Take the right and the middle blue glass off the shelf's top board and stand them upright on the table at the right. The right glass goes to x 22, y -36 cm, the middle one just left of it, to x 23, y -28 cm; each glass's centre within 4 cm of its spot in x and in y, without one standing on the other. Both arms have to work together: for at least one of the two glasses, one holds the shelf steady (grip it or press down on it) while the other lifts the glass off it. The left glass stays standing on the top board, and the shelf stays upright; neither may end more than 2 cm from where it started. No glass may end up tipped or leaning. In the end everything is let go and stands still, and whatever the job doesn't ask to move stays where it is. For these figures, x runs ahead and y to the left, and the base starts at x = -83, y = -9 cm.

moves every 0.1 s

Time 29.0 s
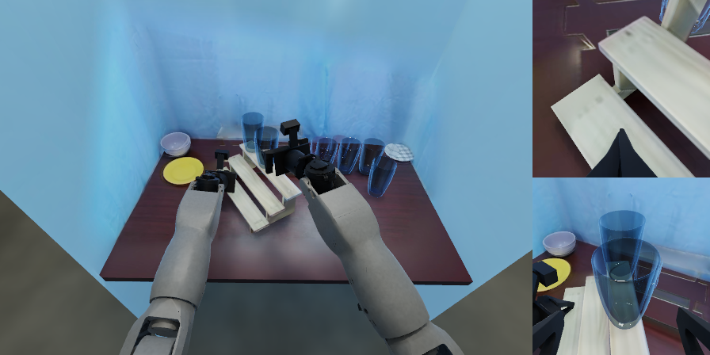C546 R506625400457528586590501544087e569646258 L466675418513561578599500484000e457642266 E500545

L500506497
L500506497
L500506497
L499506496
L500506497
L500506497
R498504509498500499500 L500506496
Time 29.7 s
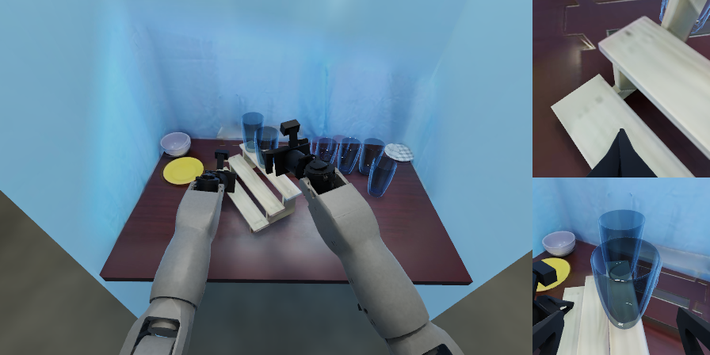C546 R507626400458529586590501544087e569646259 L466675418513561578599500484000e457642266 E500545

R495508517496500498500 L500506496
R491510527494500497500 L500506497
R485508531493500496500 L500506497
R481504531495499497500 L500506496
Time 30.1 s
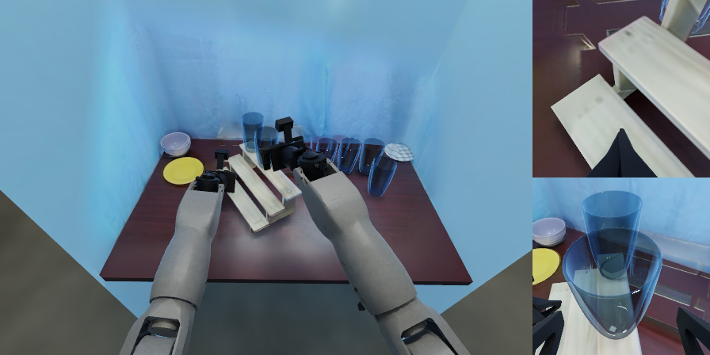C546 R504633410460538583590501543087e565641267 L466675418513561578599500484000e457642266 E500545

R482502529496500498500 L500506496
R487501523 L500506497
R489500518e496485518 L499506497
R493498509501499500460e502491510 L500506497
